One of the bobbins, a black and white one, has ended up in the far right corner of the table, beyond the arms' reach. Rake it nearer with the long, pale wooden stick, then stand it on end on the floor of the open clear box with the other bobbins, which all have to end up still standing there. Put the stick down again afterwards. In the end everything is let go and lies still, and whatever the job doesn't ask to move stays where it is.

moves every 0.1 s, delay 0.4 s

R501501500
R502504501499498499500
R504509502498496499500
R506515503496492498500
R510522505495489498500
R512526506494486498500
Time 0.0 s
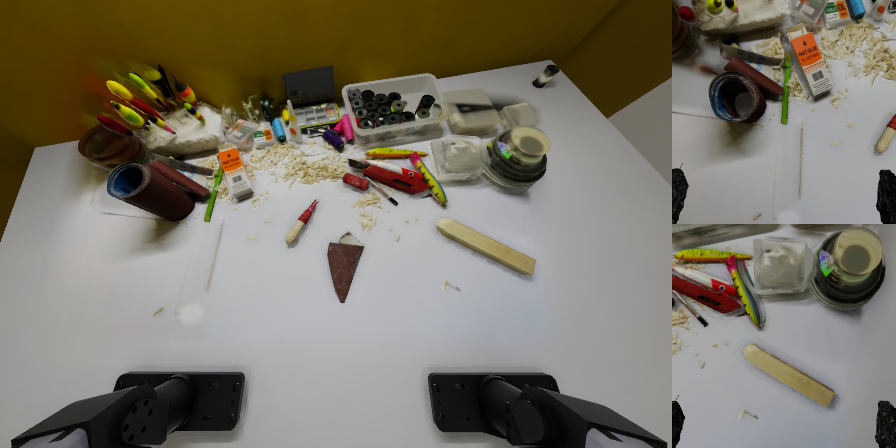C570 R572521282500588547600501498094 L426522282500587549600500500094

R512530506494483499500
R512532506495479500500
R512535504495477501500
R513538503496475502500
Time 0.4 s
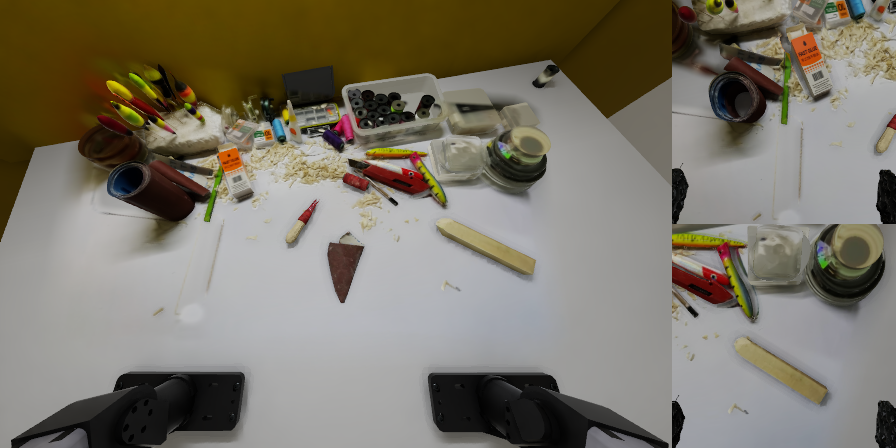C570 R575526282500590543600499502094 L426522282500587549600500500094

R512540501497473503500
R512541499498471504500
R511541496499470505500
R510541494501470506500
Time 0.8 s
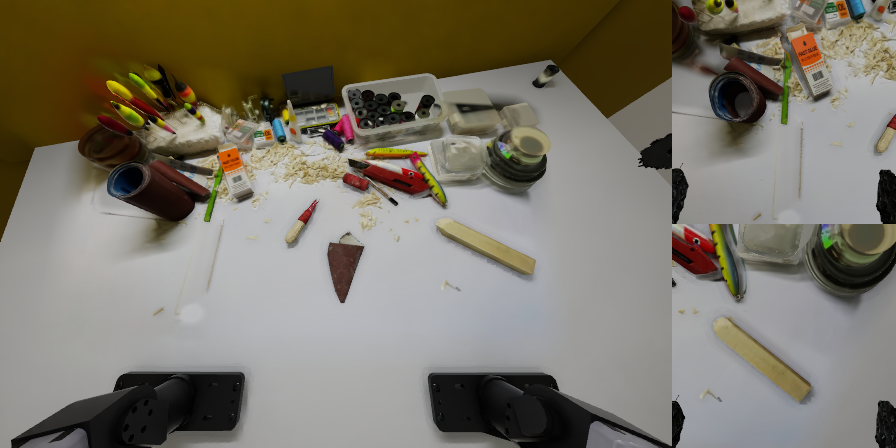C570 R581537282496594534599499517094 L426522282500587549600500500094

R508541491503470508500
R506540489505471509500
R503539488507471510500
R500537487508472511500
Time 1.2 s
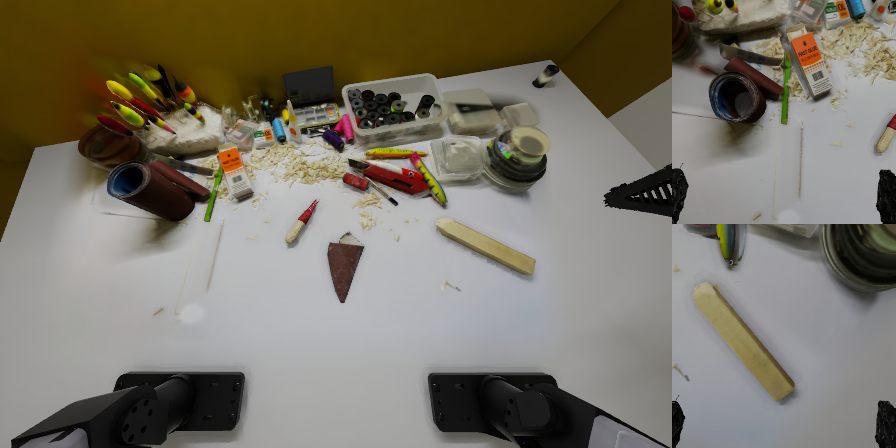C570 R588550280487596526593503538094 L426522282500587549600500500094

R497534486510474511500
R496531486511476511500
R493527485512478511500
R491524486513479511500
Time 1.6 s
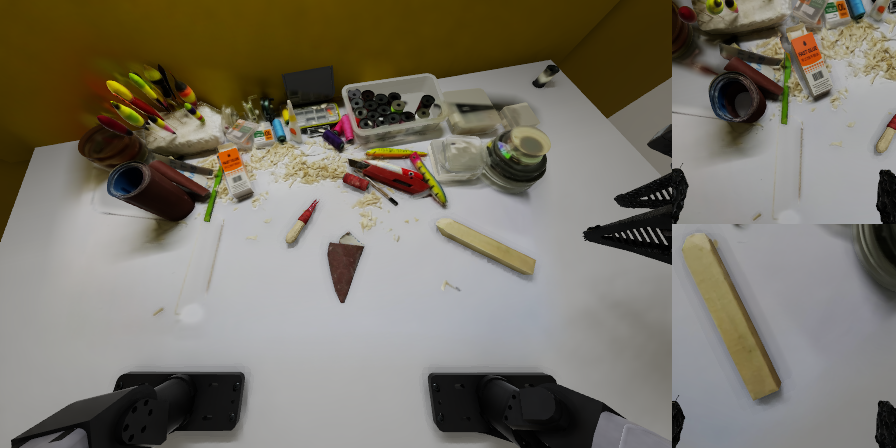C570 R594564275475594523581507558094 L426522282500587549600500500094

R489521487513481511500
R487518488513484510500
R486514490512486510500
R486510492510489509500
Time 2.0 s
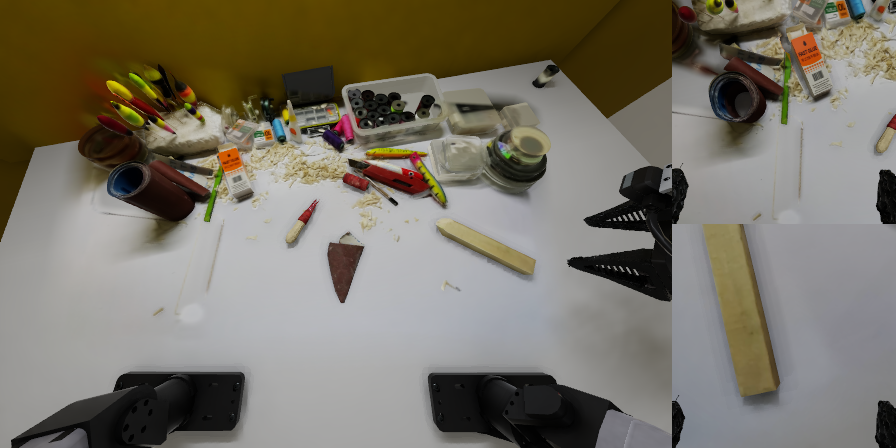C570 R596575269465591523568508573094 L426522282500587549600500500094

R486506495509491509500
R486503496507494509500
R485500497505496509500
R485499498503498509500
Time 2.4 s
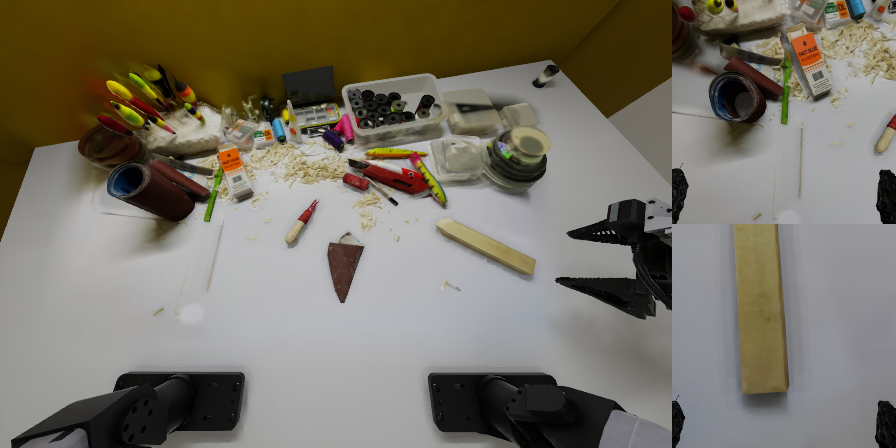C570 R597581265458587526556503582094 L426522282500587549600500500094

R485498498501499509500
R485498498501499509500
R485498498501500509500
R485498498500500509500
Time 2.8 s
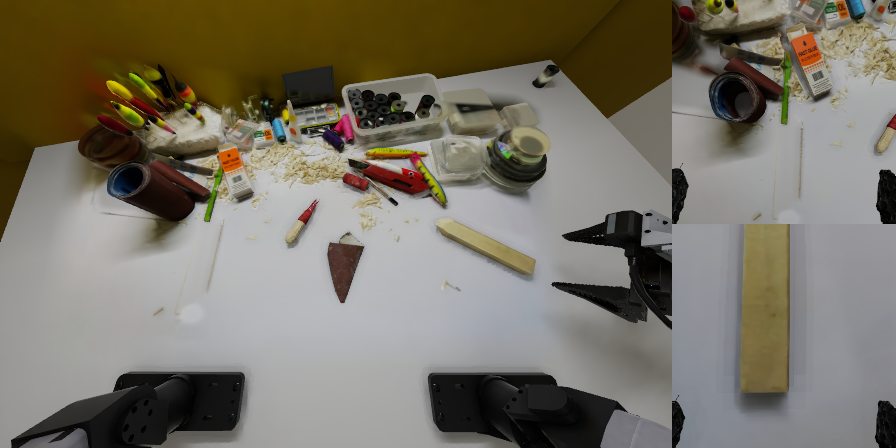C570 R597583264456585528551499586094 L426522282500587549600500500094

R486498497500500508500
R489497496499500507500
R490497495498500505500
R493497496498500504500
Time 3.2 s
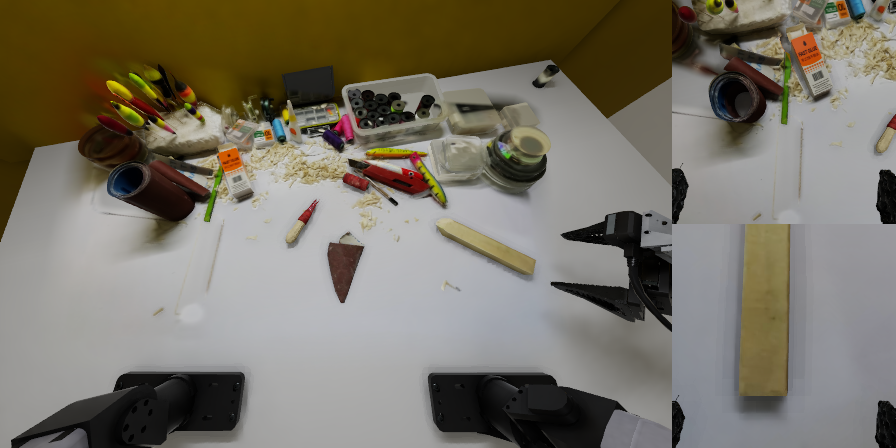C570 R596583265454584529551498586094 L426522282500587549600500500094

R496498497
R498499498
hold
hold
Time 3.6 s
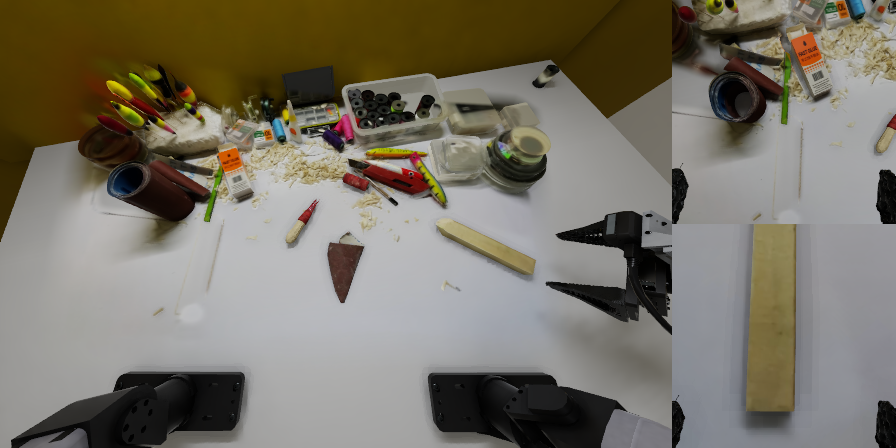C570 R594583264450582529551500586094 L426522282500587549600500500094

hold
hold
R499511501500500499460
R498520502500501499460
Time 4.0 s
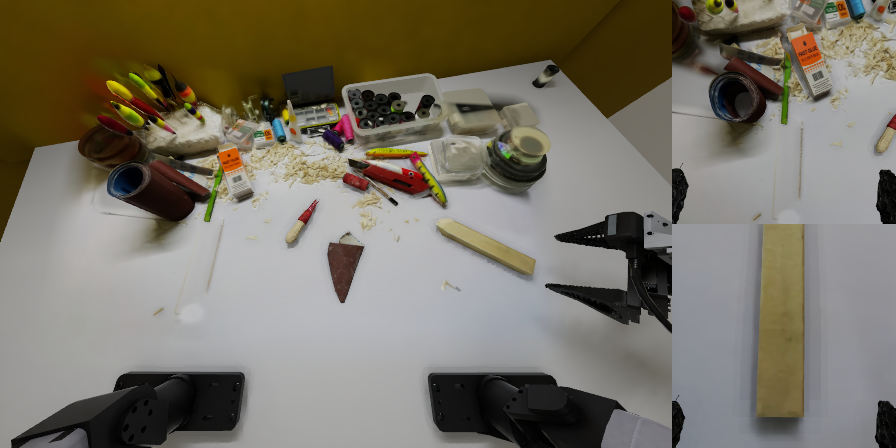C570 R593583264449581528551502586094 L426522282500587549600500500094

R497526503500501499476
R502526507502501497500
R506522510503502495500
R506518511504502495500
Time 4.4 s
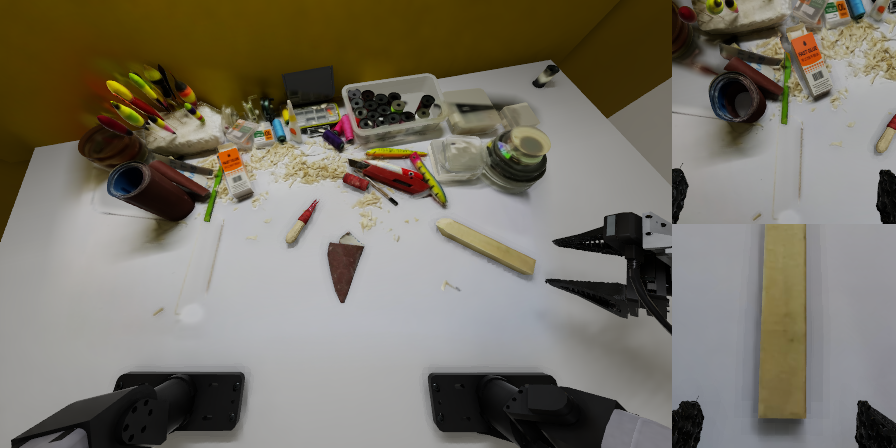C570 R591584262447580527551505586055 L426522282500587549600500500094

R506515511503502495500
R505511511503501496500
R505511510503501496500
R504513509502501496500
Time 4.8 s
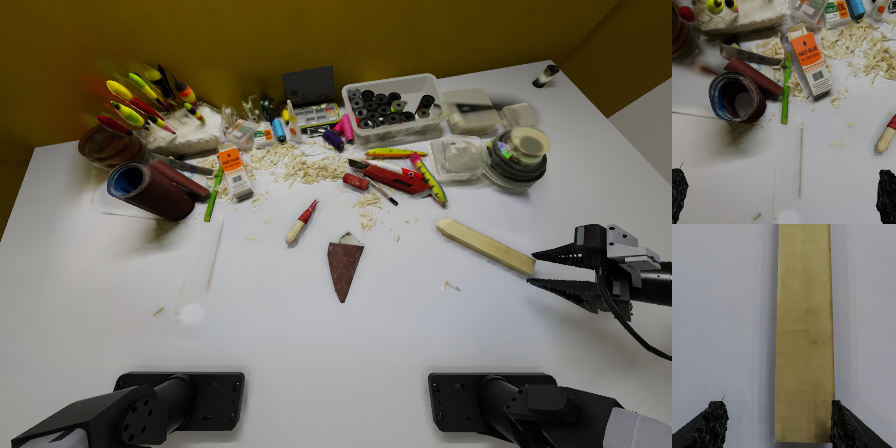C570 R590591262446580527551506586052 L426522282500587549600500500094

R503516508501501496500
R503518506500501496500
R505513506500501495500
R507508507501501495500
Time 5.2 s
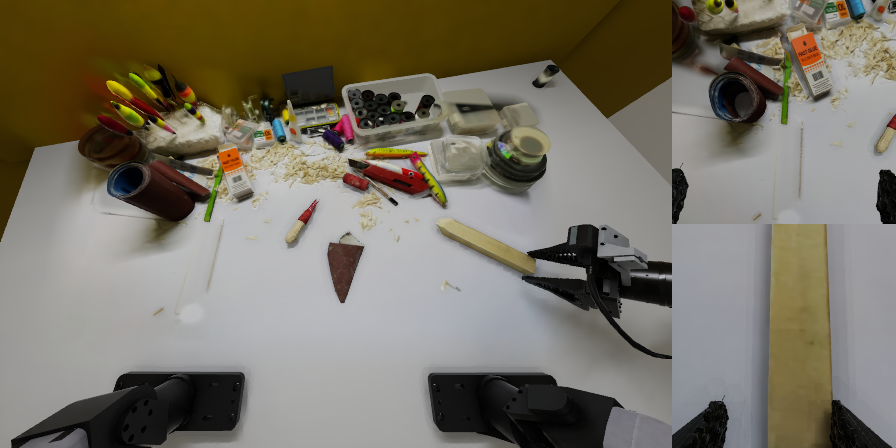C570 R590592263447579529552503586052 L426522282500587549600500500094

R507506507501500495500
R506505506500500495500
R505505506500500496500
R506504506500501496500
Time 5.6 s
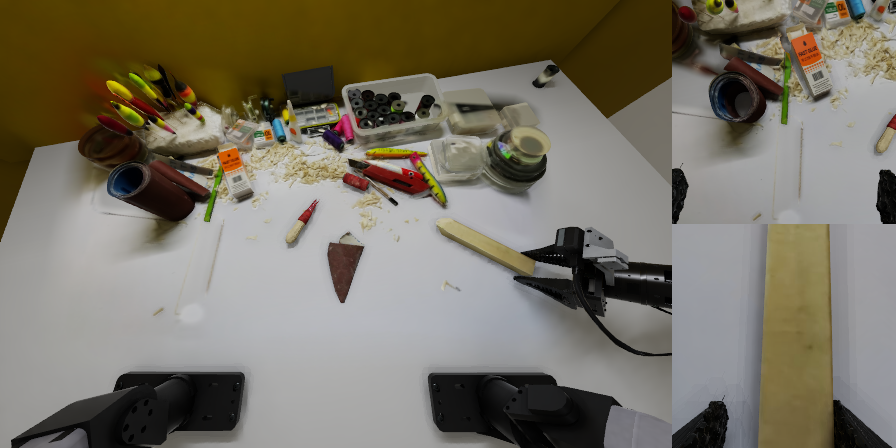C570 R589595263446579529552504585052 L426522282500587549600500500094

R506504504500501496500
R505503502500501497500
R503502500
R501502499
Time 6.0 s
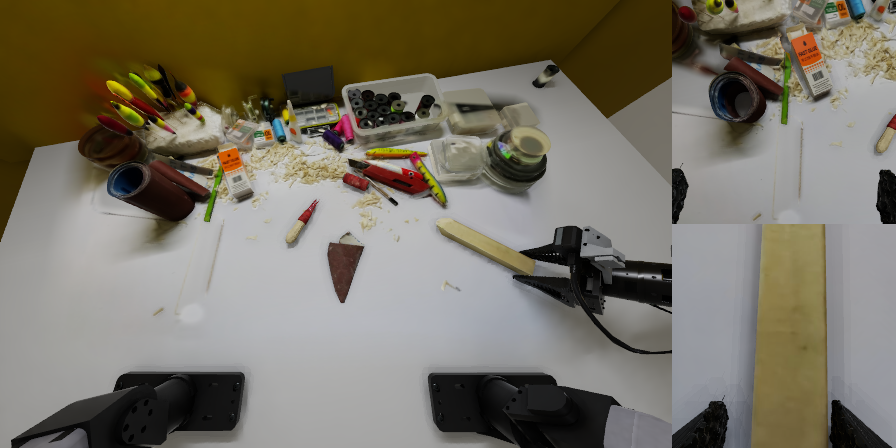C570 R589596264447580529552503586052 L426522282500587549600500500094

hold
hold
hold
hold
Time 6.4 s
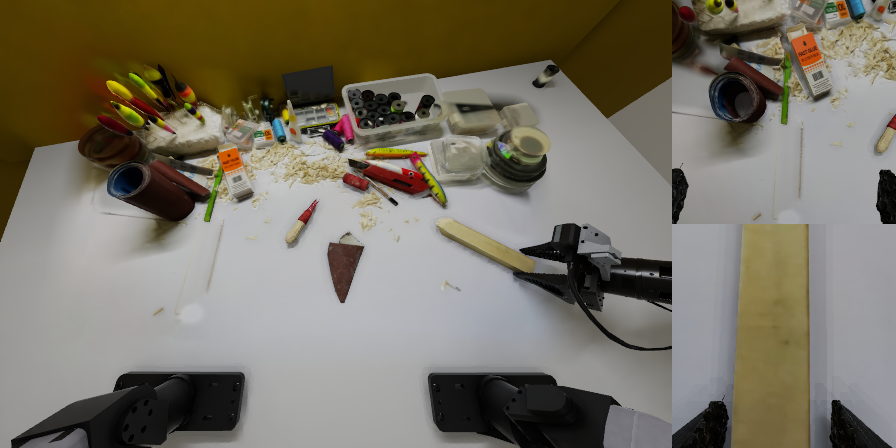C570 R591596265450581530553501585052 L426522282500587549600500500094

hold
hold
R500499500500500500460
R499499500500499500460
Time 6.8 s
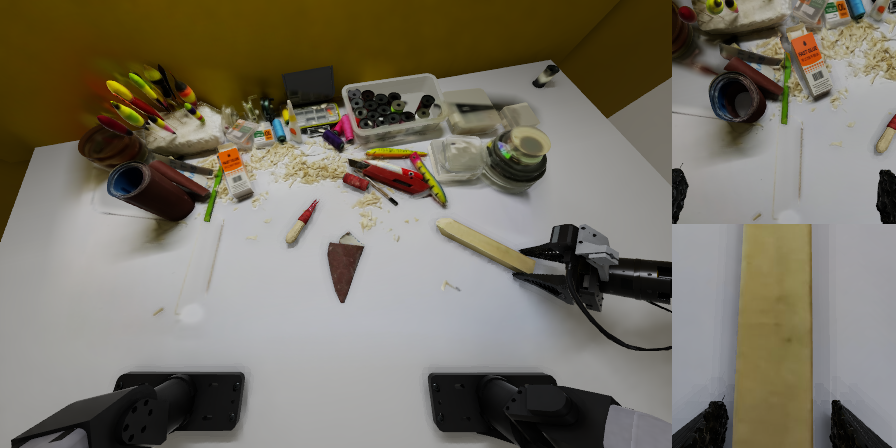C570 R591597265450581530553501585052 L426522282500587549600500500094

R499499500500499500468
R500499500500500500468
R500499500500500500468
hold
hold
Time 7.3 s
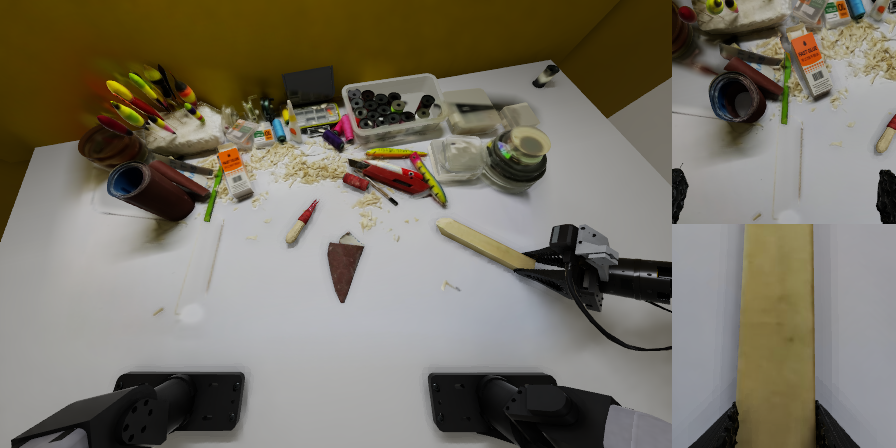C570 R591597265450581529552501585033 L426522282500587549600500500094

R502478502
R504457503
R511440511502501497490
R517430518504502494490
R521436523505504492490
R524444525505505491490
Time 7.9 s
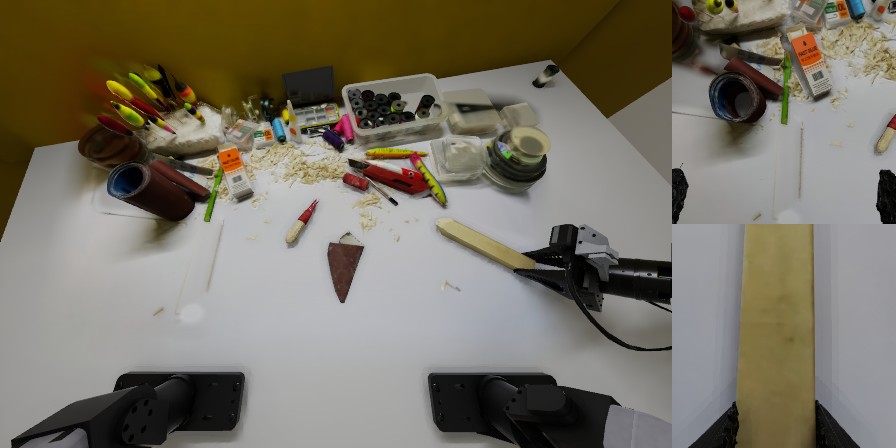C570 R591596265450581529552502585033 L426522282500587549600500500094

R526456526505506491490
R527461526506506489490
R526467525506506490490
R528471527507507488490
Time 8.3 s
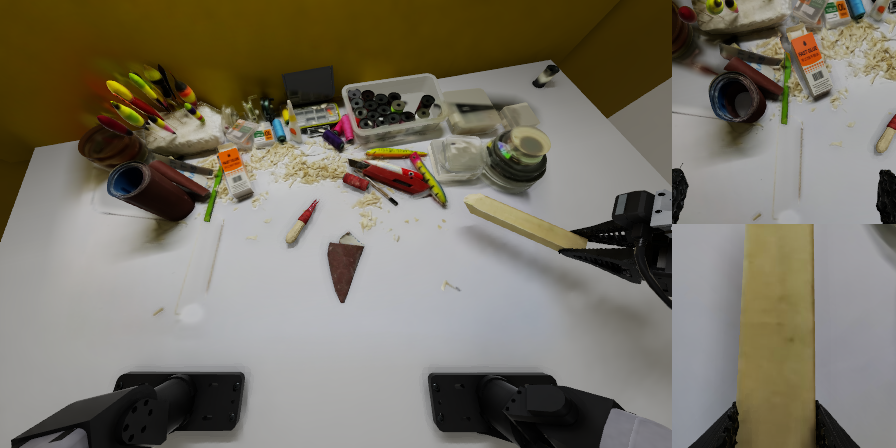C570 R599578272458584534553492585033 L426522282500587549600500500094

R533473531508507486490
R536475533510507485490
R541475537512507483490
R545476540512507482490
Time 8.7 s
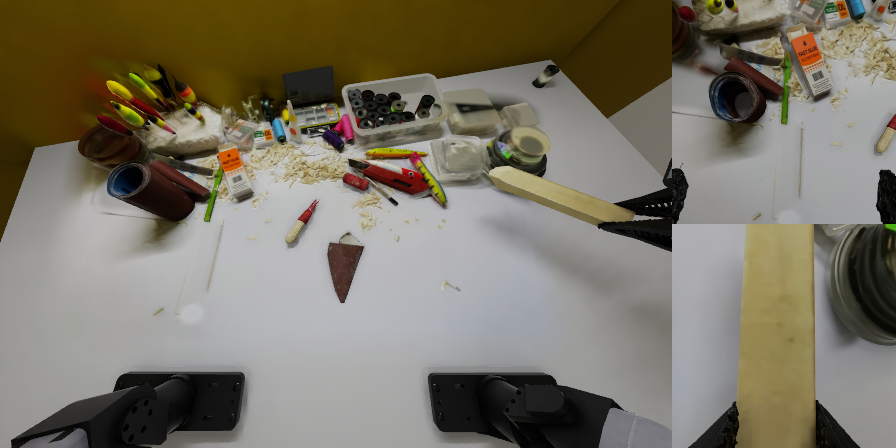C570 R607568280470586540555481581033 L426522282500587549600500500094

R545478540512507482490
R547478542513507481490
R548477543514507480490
R548476543514507479490
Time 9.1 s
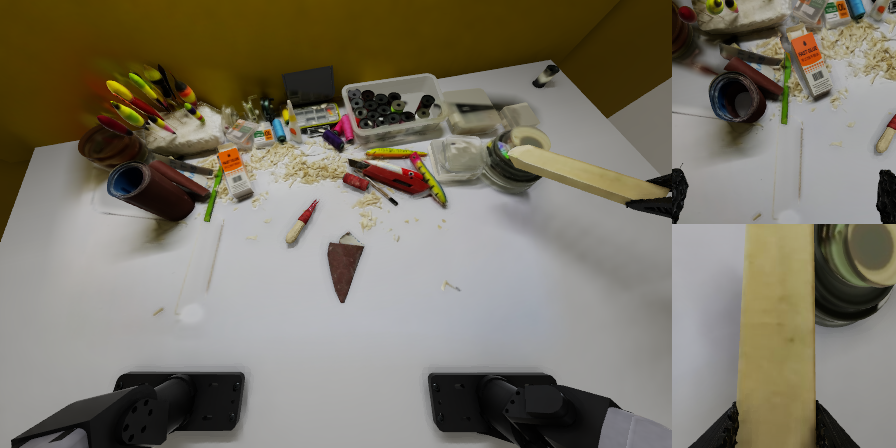C570 R613564286481587546556472578033 L426522282500587549600500500094

R550475545515507478490
R551474546516508477490
R550474544516507478490
R552474545517508477490
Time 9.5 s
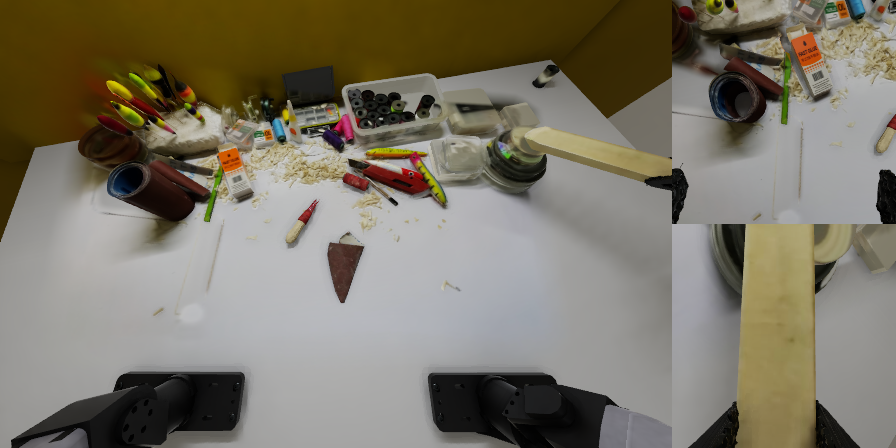C570 R622561295494586552555460573033 L426522282500587549600500500094

R554472547518508476490
R551471544517507477490
R552471546518507476490
R554469547519508475490
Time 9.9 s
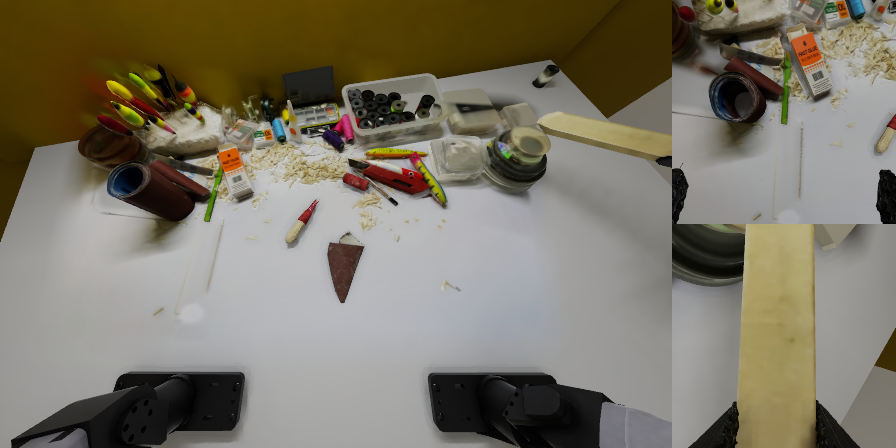C570 R632561304511581558551446567033 L426522282500587549600500500094

R550469544519507476490
R551469545520508475490
R552468546521508473490
R549467543520508475490
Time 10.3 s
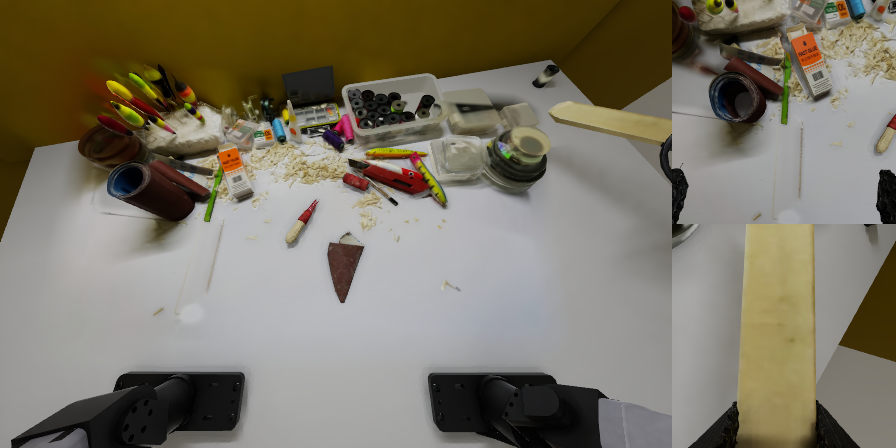C570 R642562313525574562545434561033 L426522282500587549600500500094

R549467544520508475490
R549464546521508474490
R548462546521507474490
R544464548520507475490
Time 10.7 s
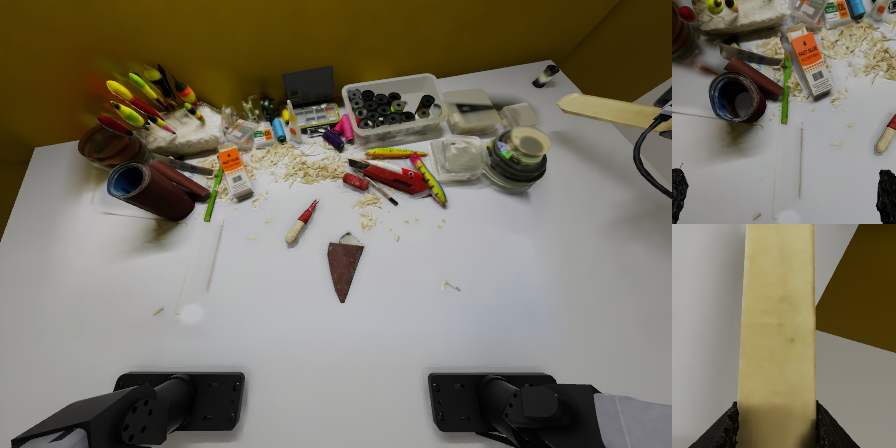C570 R651566322538565566537424554033 L426522282500587549600500500094

R540465549520506476490
R537464549519506476490
R531466550518505478490
R527467549516505481490
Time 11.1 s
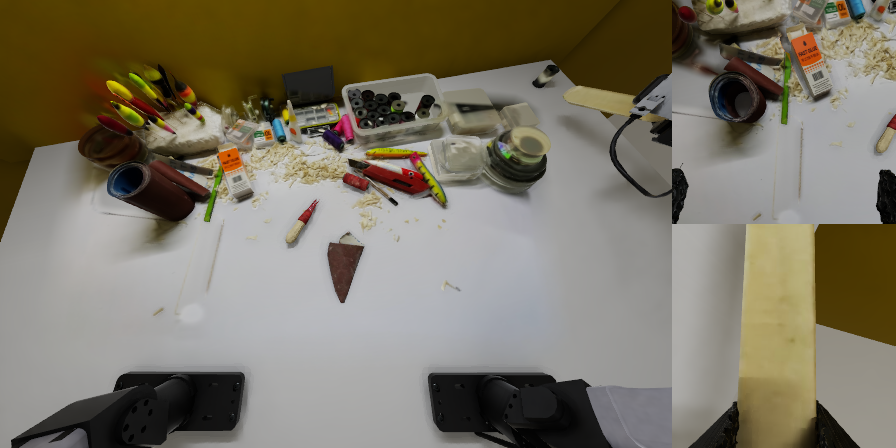C570 R660570333549554568528416547033 L426522282500587549600500500094

R524467546515505483490
R520466533514504485490
R516468527512504487490
R515470523511504489490
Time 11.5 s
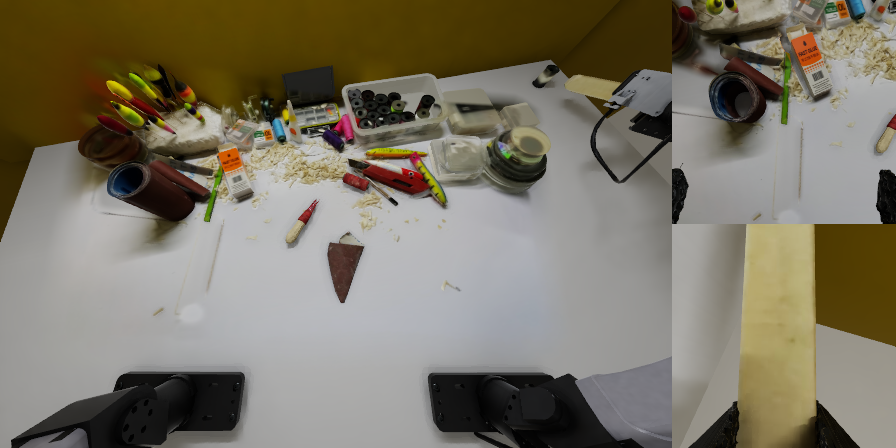C570 R666572345556545570520411541033 L426522282500587549600500500094

R514470524511503490490
R510475522510503491490
R508480518508503493490
R508483515507503494490
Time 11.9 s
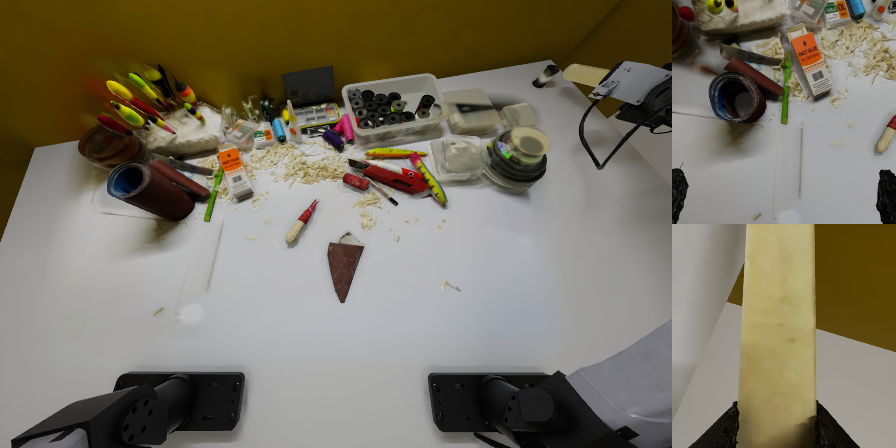C570 R668572356560537571514408537033 L426522282500587549600500500094

R509483513507503494490
R510482512507503494490
R510481512507503494490
R509481511507503494490
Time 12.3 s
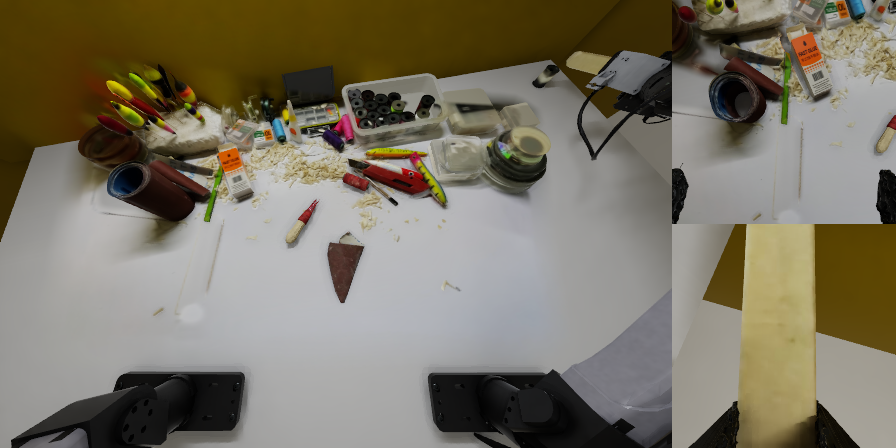C570 R669571361561534572511407534033 L426522282500587549600500500094

R508481508507502495490
R507481506507502495490
R508480504507502495490
R508479505508502494490
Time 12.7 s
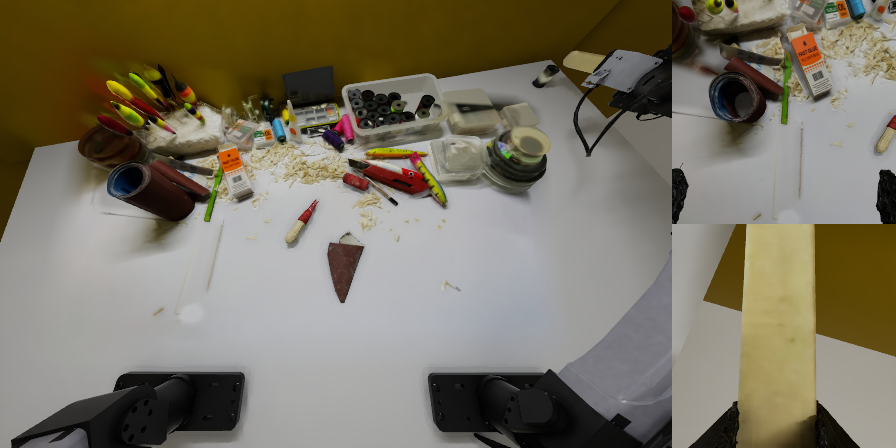C570 R669572364561534572511407534033 L426522282500587549600500500094

R508478505508502494490
R508478505508502494490
R508479505508502494490
R506480504507502495490
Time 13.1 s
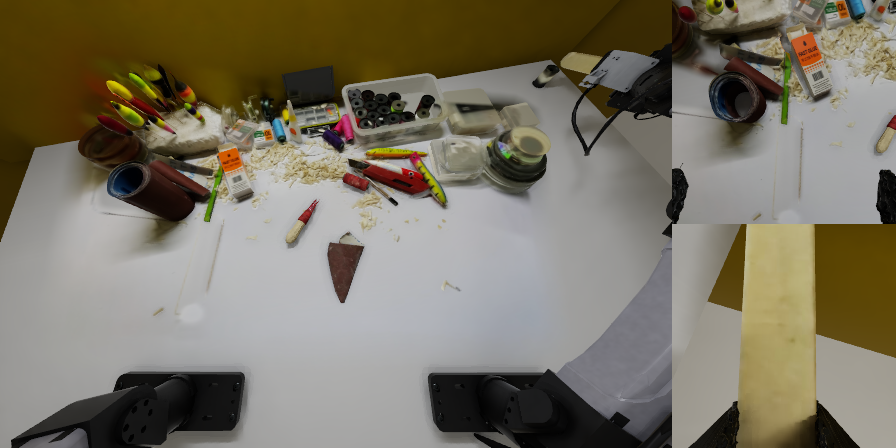C570 R669573364561535571512407535033 L426522282500587549600500500094

R505483503506501495490
R503487502505501497490
R502491501504500498490
R501495501
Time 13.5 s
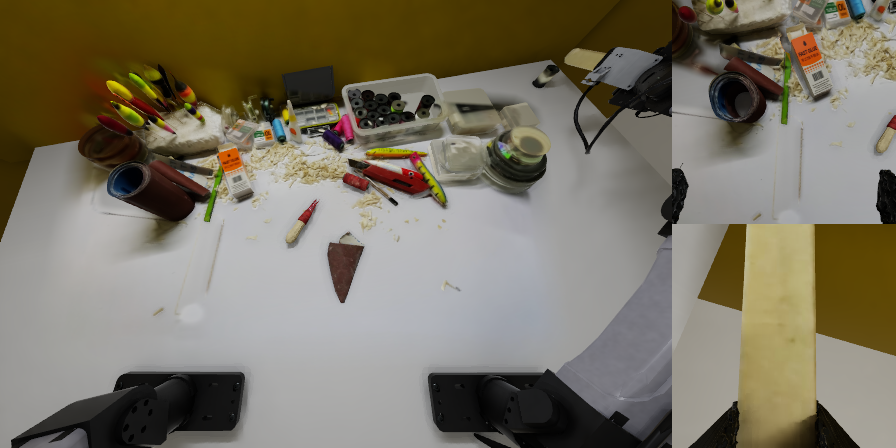C570 R670571365562532571510406533033 L426522282500587549600500500094

R501498500
hold
hold
R500502499
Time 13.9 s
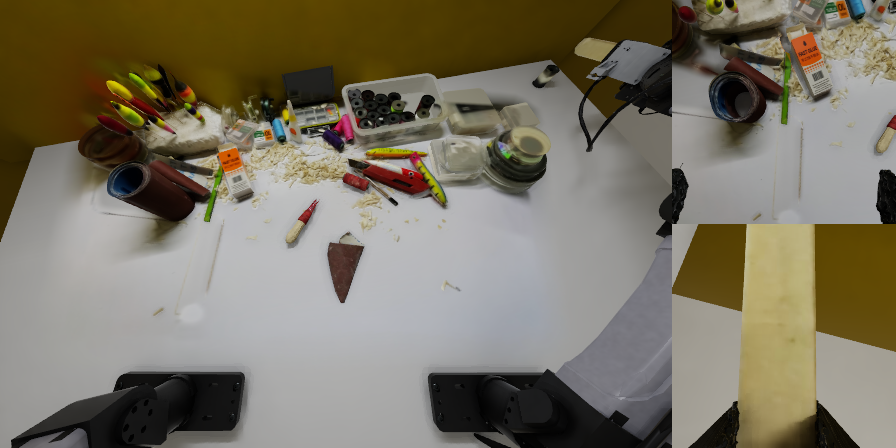C570 R671567366564527572507404529033 L426522282500587549600500500094

R500502499
hold
R500502499
R500502500
R500502500
hold
R499517502
R498531505
R498544508
R497547509
R495539510
R487512508501499498490
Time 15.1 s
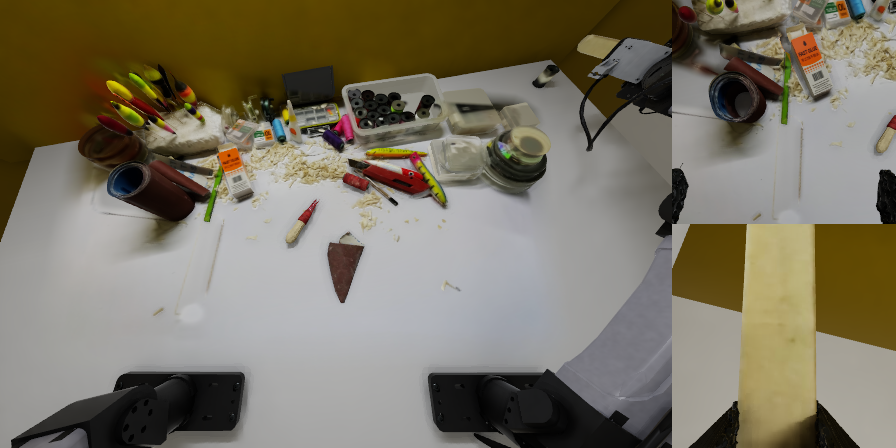C570 R671568366564526573507404528033 L426522282500587549600500500094

R479491506502498496490
R479490509500489497490
R483486511498481497490
R480482512494477496490
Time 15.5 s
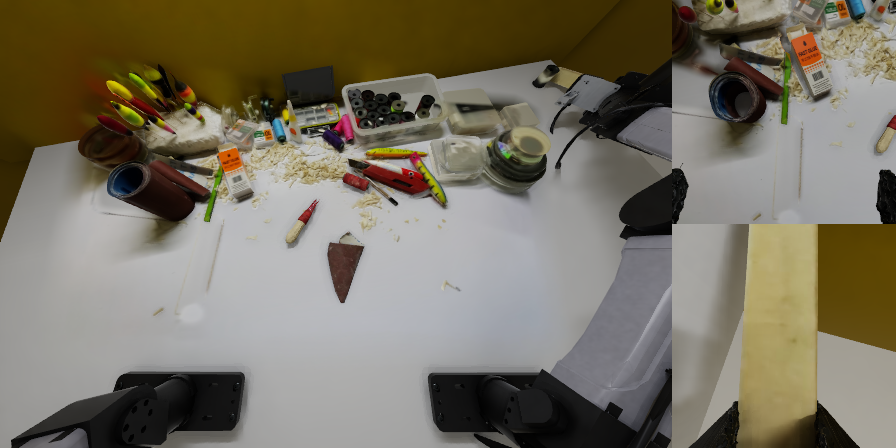C570 R671585366563530571510405531032 L426522282500587549600500500094

R475479510491477495490
R471478504490481495490
R465478500490483496490
R463479495490486496490
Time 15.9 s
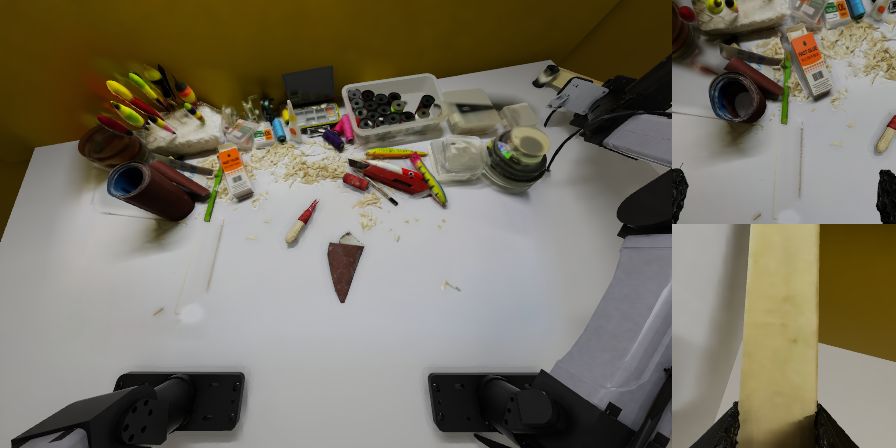C570 R667586369558527577506404529032 L426522282500587549600500500094

R460479494490488495490
R457481494492490495490
R454483494493490495490
R454483493493491494490
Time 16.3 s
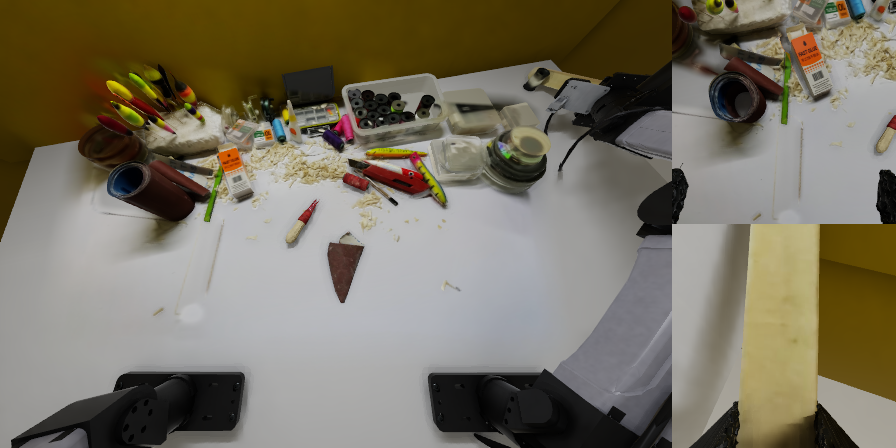C570 R662584368548530582499406535032 L426522282500587549600500500094

R456481492492493493490
R456479491491495492490
R457477490489496492490
R463477489490498492490
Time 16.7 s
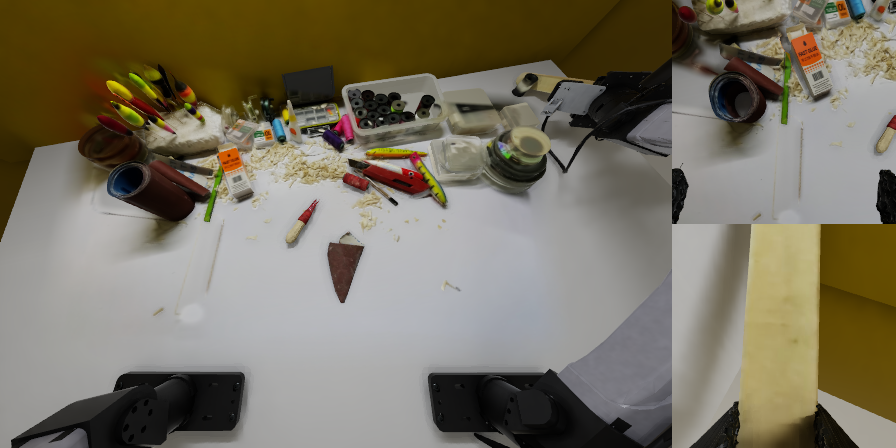C570 R653582365544534583495409540032 L426522282500587549600500500094

R470479488490500493490
R491474490492505502490
R508467493494509510490
R517465493496512517490
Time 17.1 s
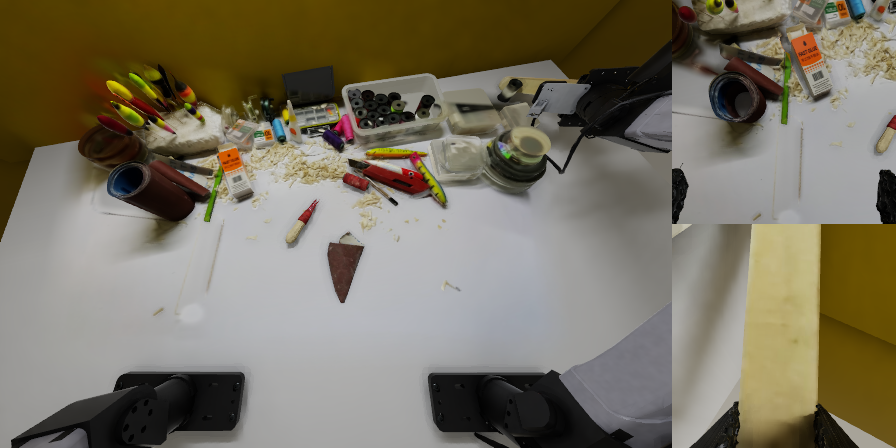C570 R641580363541537583489412545032 L426522282500587549600500500094

R518464493498514522490
R514480483497515525490
R509497474494515527490
R502513468493514529490
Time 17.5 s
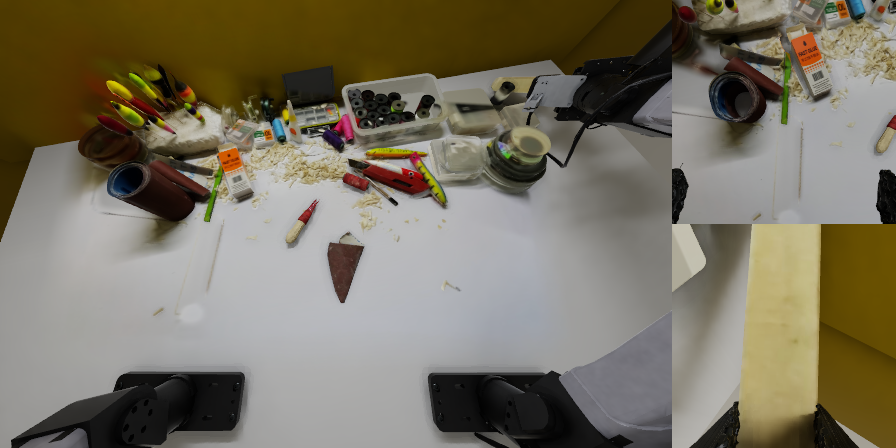C570 R637574364541544580494414550032 L426522282500587549600500500094

R497512467494514529490
R496503469496514528490
R495495471499513528490
R494489472500513527490
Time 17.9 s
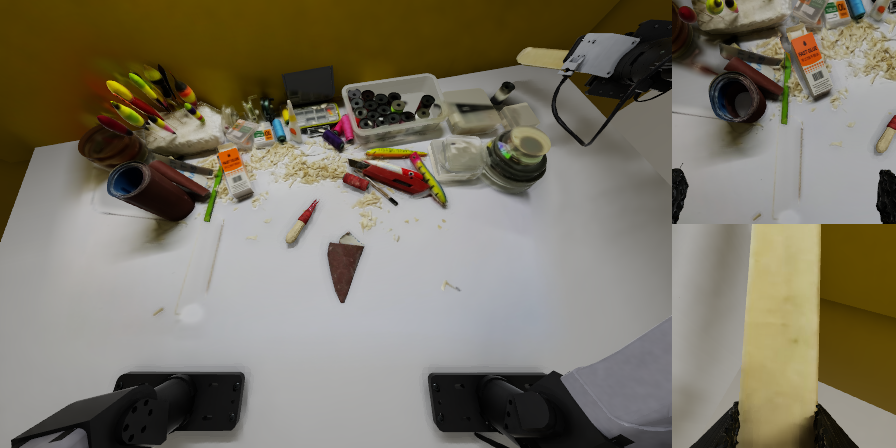C570 R642570361542553574521416549032 L426522282500587549600500500094

R493484473502513527490
R492481474502512527490
R491480476503512527490
R492480478503512527490
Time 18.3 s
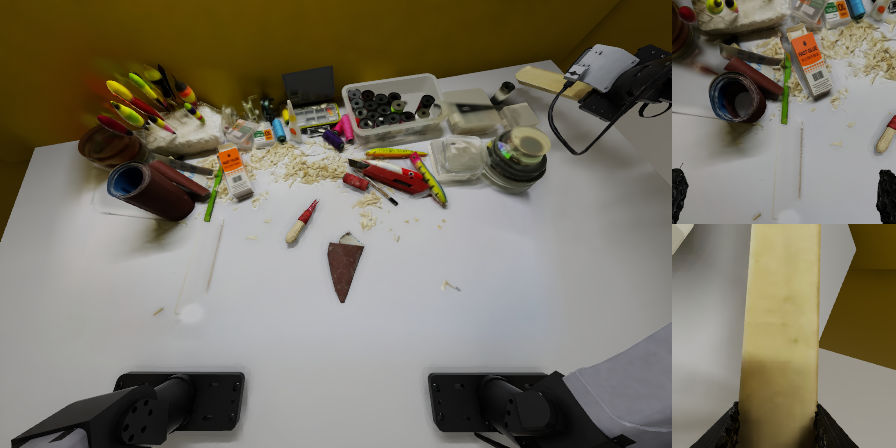C570 R642578353537567564549427548032 L426522282500587549600500500094

R492483479503512527490
R493490481503512528490
R494499483502511528490
R495510485500511529490
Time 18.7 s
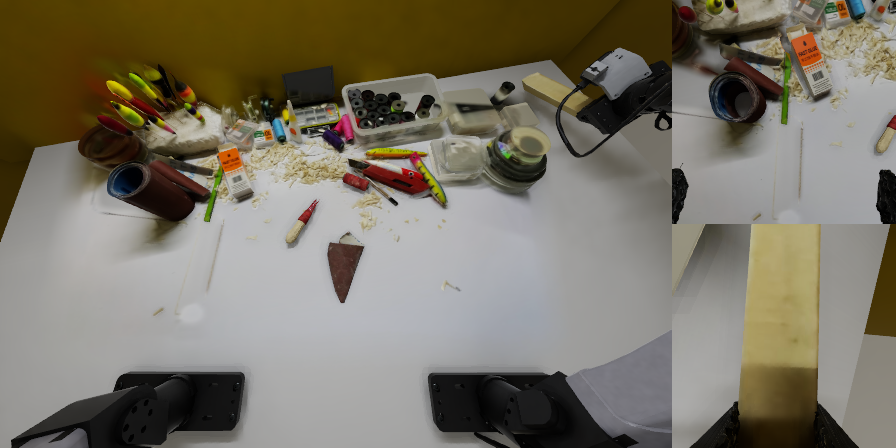C570 R643581347529575559572442538032 L426522282500587549600500500094

R496523487499511530490
R491528488497507525490
R488535487495506525490
R487529489496505523490
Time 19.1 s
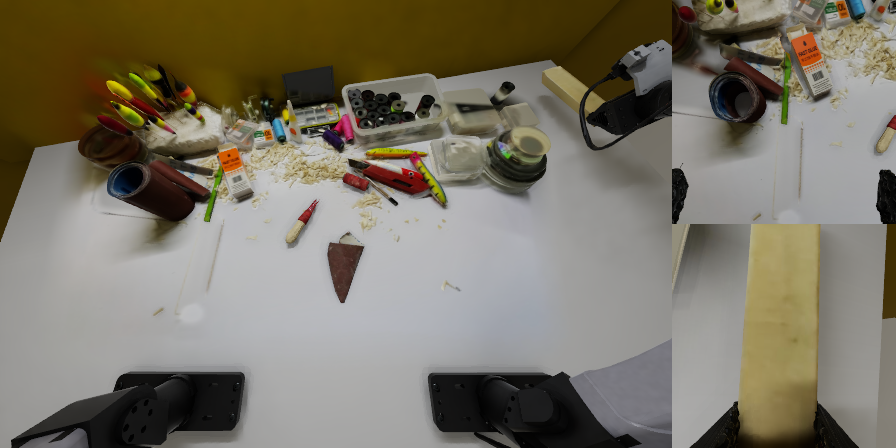C570 R646578344521577560587457524032 L426522282500587549600500500094

R490522492498504521490
R491517491498503518490
R490515491497503517490
R488514492497502516490
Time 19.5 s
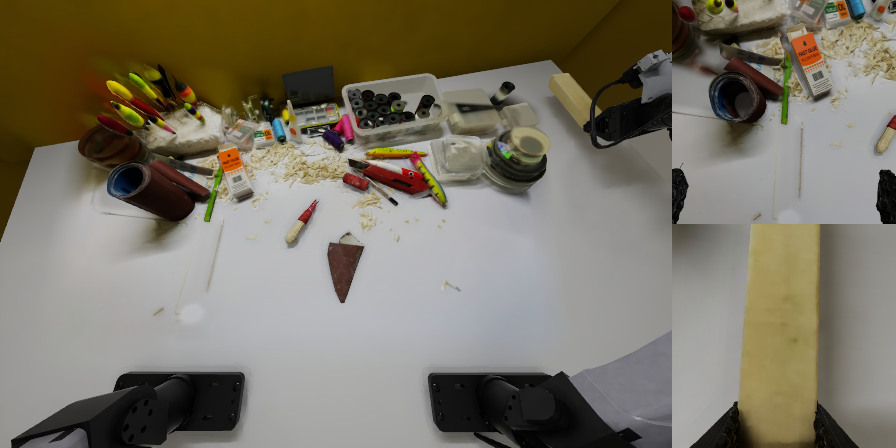C570 R648585342514580559595472516032 L426522282500587549600500500094

R486514493497501516490
R485516492497501516490
R486516491497501515490
R487516490497502515490
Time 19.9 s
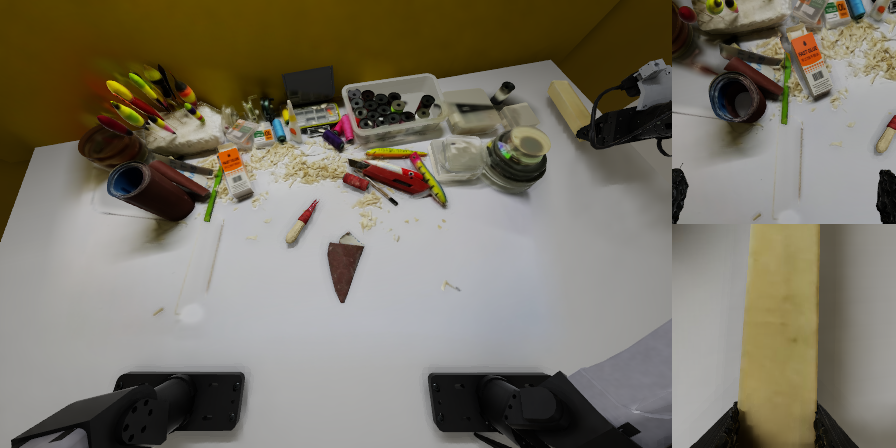C570 R649590342508581559598483509032 L426522282500587549600500500094

R487511491497501513490
R487507492497499511490
R487505493498498509490
R487504493498498508490
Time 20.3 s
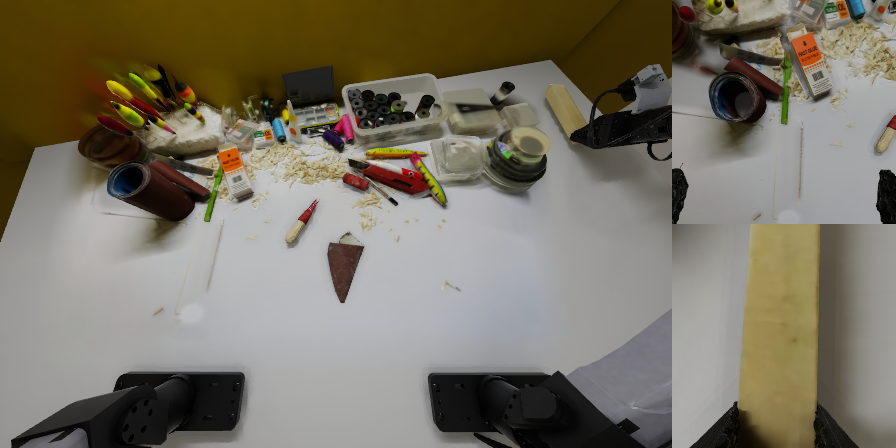C570 R649593342504581559599491506032 L426522282500587549600500500094

R488505492497498507490
R488505492497498507490
R489505492497498506490
R492504494498498505490
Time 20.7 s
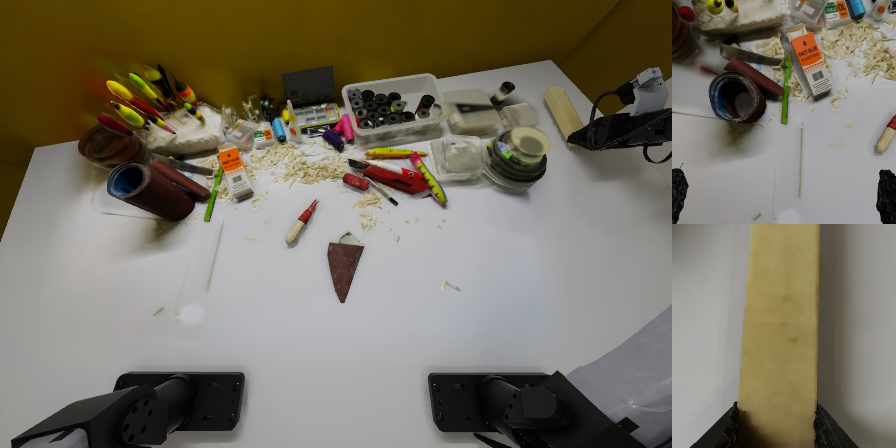C570 R649594342502581559600495504032 L426522282500587549600500500094

R495503496498499503490
R497502497
hold
hold
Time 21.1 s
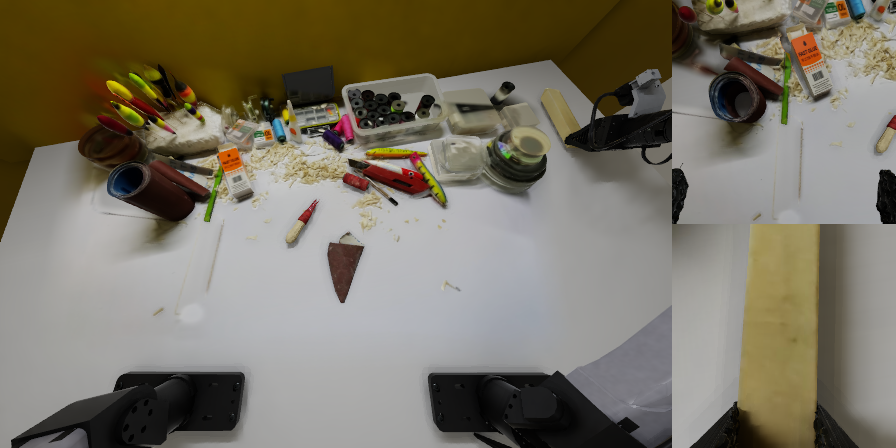C570 R647594341497582558600500505032 L426522282500587549600500500094

hold
hold
hold
hold
